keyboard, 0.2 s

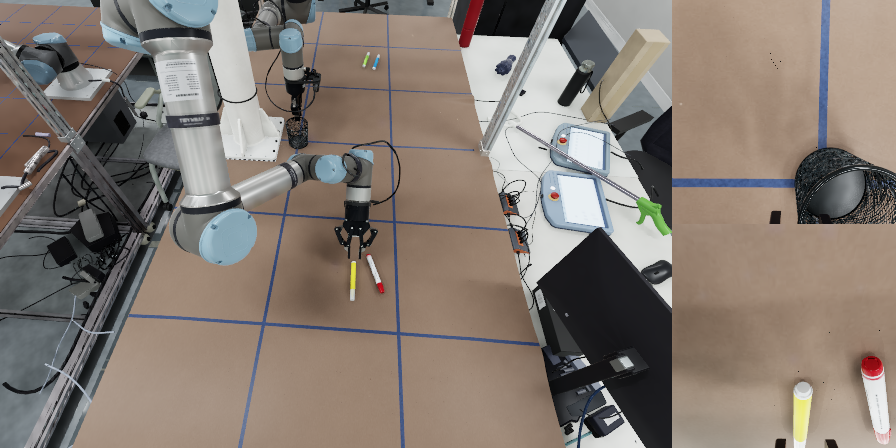R 66 949 545, -5 73 -69, 100 0 -7, 31. L -147 905 1172, 0 100 -3, -7 -3 -100, 31. Camera 1010, 1 82 57, 100 -1 0

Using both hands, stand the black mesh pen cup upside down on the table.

R> x1 L> a1 f4 x1
